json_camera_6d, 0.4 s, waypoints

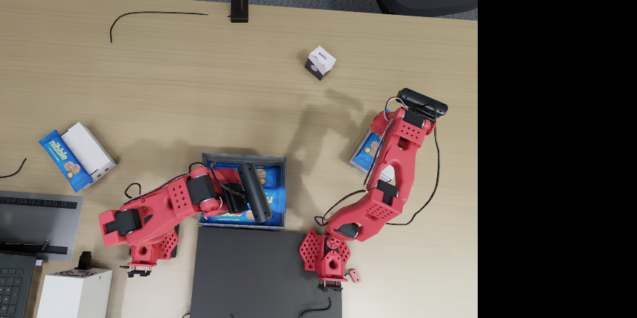R 316 -56 652, 11 5 99, -82 -56 12, 48. L 2 66 536, 31 13 94, 5 -99 12, 35. Camera 700, 0 -25 -97
{"right": {"position": [0.316, -0.056, 0.652], "rotation": [-0.562, 0.827, 0.019, -0.820, -0.560, 0.121], "gripper": 0.048}, "left": {"position": [0.002, 0.066, 0.536], "rotation": [-0.950, -0.006, 0.312, 0.046, -0.992, 0.121], "gripper": 0.035}}

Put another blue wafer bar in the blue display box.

{"right": {"position": [0.316, -0.054, 0.658], "rotation": [-0.568, 0.822, 0.028, -0.815, -0.567, 0.120], "gripper": 0.049}, "left": {"position": [0.003, 0.068, 0.544], "rotation": [-0.952, -0.008, 0.305, 0.048, -0.991, 0.124], "gripper": 0.029}}
